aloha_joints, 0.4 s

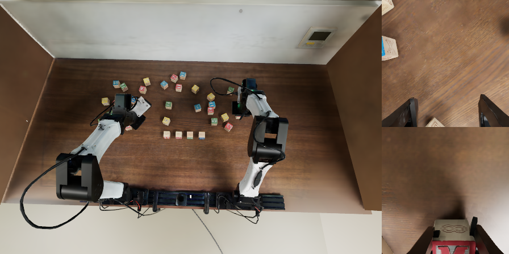R joints -3 119 82 -42 -1 -3, 428 -271 28, 20 0 -98, 3 -100 0, 30. L joints -3 87 51 -24 2 37, 361 223 91, 49 -6 -87, -56 -79 -26, 50. Camera -9 -43 933, 36 2 -93, 4 -100 0
[-0.057, 1.521, 0.897, -0.421, 0.036, 0.650, 0.49, -0.055, 2.072, 1.426, -0.737, -0.010, -0.059, 0.29]

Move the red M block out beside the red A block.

[0.073, 1.706, 1.167, -0.612, 0.067, 0.990, 0.49, -0.058, 2.052, 1.412, -0.739, -0.011, -0.061, 0.55]
